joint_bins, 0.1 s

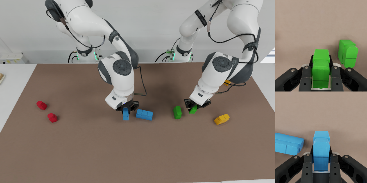R joints 14 33 18 -88 -12 119 37, 608 -65 75, 0 0 -100, -1 -100 0, 31. L joints -135 -34 113 -110 36 120 -33, 600 306 77, 0 0 -100, -1 -100 0, 31. Camera 989 -29 791, -59 4 -81, 3 100 2

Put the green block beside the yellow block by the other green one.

128 128 128 128 128 128 128 0 127 127 129 129 128 128 128 0
